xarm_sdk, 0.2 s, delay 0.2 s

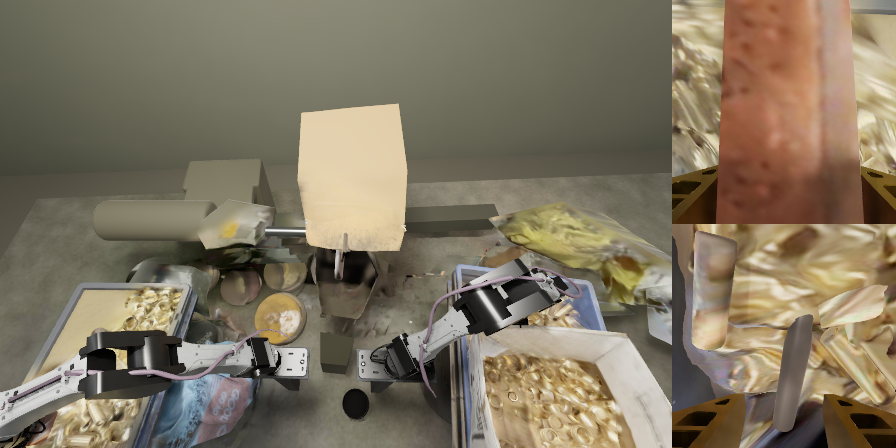R 138 -471 188, 2 8 -100, -13 -99 -8, 39. L -162 647 340, 9 48 -87, 100 -5 7, 59. Camera -146 -20 1120, 55 2 -84, 3 -100 -1
right.set_servo_cartesian([138.4, -471.4, 188.4, -175.5, -0.7, -7.3])
right.set_gripper_position(354)
left.set_servo_cartesian([-161.7, 646.7, 339.5, 175.2, -28.8, 89.4])
left.set_gripper_position(534)

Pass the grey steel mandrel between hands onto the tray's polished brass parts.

right.set_servo_cartesian([134.3, -470.9, 186.1, -175.5, 0.5, -7.1])
right.set_gripper_position(348)
left.set_servo_cartesian([-185.8, 646.6, 281.6, 179.3, -27.3, 87.3])
left.set_gripper_position(348)
